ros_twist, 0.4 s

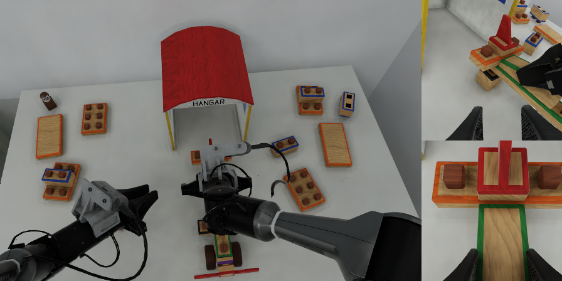R 335 -6 80, 61 -1 -79, 0 -100 1, 31. L 293 137 128, 58 -75 -33, -66 -66 35, 27. Camera 31 36 772, 50 -6 -86, -11 -99 0

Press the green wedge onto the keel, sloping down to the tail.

right_twist: {linear: {x: -0.009, y: -0.003, z: 0.000}, angular: {x: -0.01, y: 0.08, z: -0.01}}
right_gripper: {position: 0.000}
left_twist: {linear: {x: 0.001, y: 0.002, z: 0.000}, angular: {x: 0.00, y: 0.00, z: 0.00}}
left_gripper: {position: 0.028}
